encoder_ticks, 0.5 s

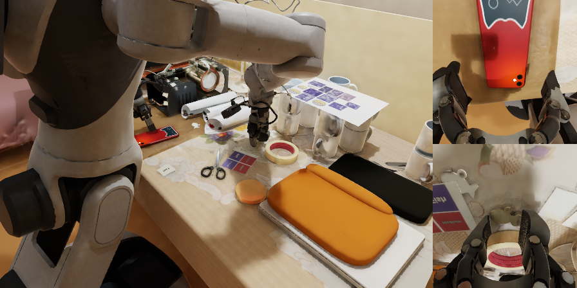R joints -5 -63 -23 -73 -32 -37 51, 435 -158 22, 0 1 -100, 99 11 0, 37. L joints 93 -52 -47 -133 75 37 -81, 210 145 69, 25 -7 -96, -28 -96 0, 97. Camera -315 -660 617, 61 56 -56, 68 -73 1
1990,1333,1785,1212,1680,1628,2626,37,3106,1454,1511,536,2904,2473,1128,97

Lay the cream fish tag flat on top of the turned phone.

2026,1359,1793,1149,1721,1635,2674,32,3036,1477,1475,498,2853,2446,1111,103
